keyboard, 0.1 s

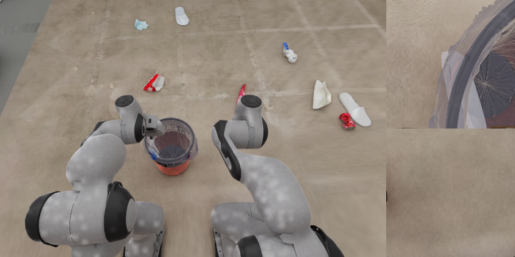R 197 866 464, 0 100 0, 100 0 -1, 78. L -218 925 513, 10 100 1, 100 -10 -1, 46. Camera 1188, 1 85 52, 100 -1 0

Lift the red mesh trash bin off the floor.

L> f3
